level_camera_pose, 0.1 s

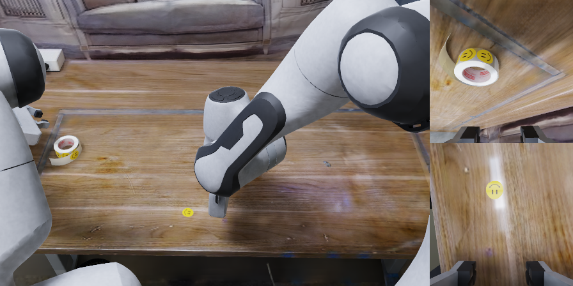R 19 781 584, -1 100 -10, 16 10 98, 43. L -450 734 796, 65 60 48, -58 -2 81, 34. Camera 846, 0 72 69, 100 0 0
R505695396499600490516510598043 L388683449565560548442498581034

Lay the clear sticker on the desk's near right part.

R491698396500600497518503598044 L389682447567559545443501582034
